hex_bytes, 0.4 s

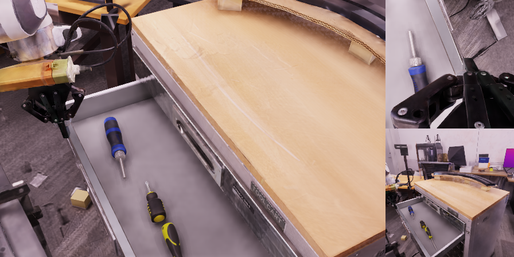R -258 636 675, 18 95 -25, -98 16 -10, 0. Camera 539, 0 68 73, 100 0 0

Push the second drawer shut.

7A08EC9EB8888E78CAFFF
